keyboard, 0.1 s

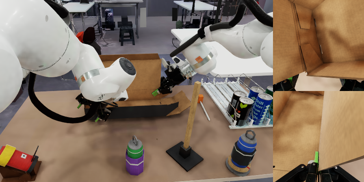R 94 521 843, -77 63 -10, -15 -3 99, 5. L -210 512 660, -54 78 31, 77 61 -20, 84. Camera 564, 0 52 86, 100 0 0

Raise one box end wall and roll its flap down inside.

R> x5 L> d2 i1 l2
